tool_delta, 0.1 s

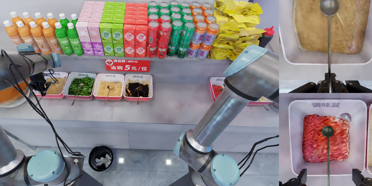R 621 898 625, 0 100 -8, 100 -1 -2, 88. L -584 924 602, -1 95 -31, 100 0 -2, 6. Camera 1052, 2 83 56, 100 -3 0

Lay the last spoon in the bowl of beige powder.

R500500500500500500500 L500499504500500500494
